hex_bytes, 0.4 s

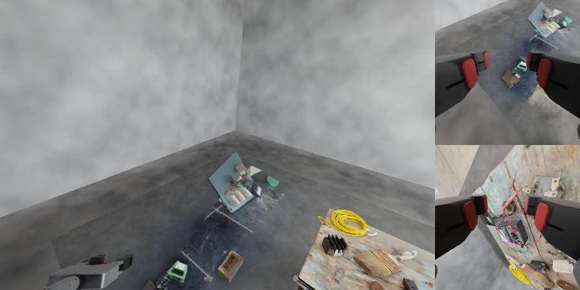R 1051 751 209, 48 81 35, -79 57 -23, 106. L -439 832 580, -4 67 74, 100 3 3, 106. Base. Camera 824, 1 40 92, 100 -3 0

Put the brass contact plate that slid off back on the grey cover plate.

8228008207F68047FF010800800800800800800000800800800
